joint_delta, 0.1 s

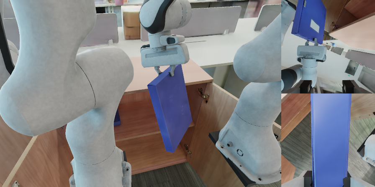R joints 0 -10 35 -152 14 121 116, 265 -48 588, -37 -10 -92, -68 -65 35, 34. L joints 32 1 13 -158 -62 83 1, 300 284 647, 30 -95 -5, 86 29 -43, 40. Camera -304 201 941, 78 -20 -59, -24 -97 0

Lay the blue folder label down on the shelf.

R503692516543244532531466 L534556540531580555416460
